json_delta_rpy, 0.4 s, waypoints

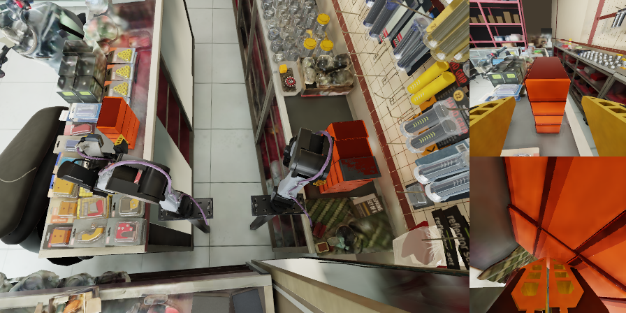R 83 -371 22, -38 -81 -44, 28 -56 78, 0. L 243 437 173, 99 -10 -10, -10 -100 0, 92. Camera -157 24 994, 35 -4 -94, -5 -100 3

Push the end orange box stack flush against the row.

{"right": {"position": {"x": 0.6, "y": -9.0, "z": 1.2}, "rotation": {"roll": -1.1, "pitch": 0.2, "yaw": -0.2}}, "left": {"position": {"x": 0.1, "y": 0.1, "z": 0.2}, "rotation": {"roll": 0.1, "pitch": 0.0, "yaw": 0.0}, "grip": 1.00}}
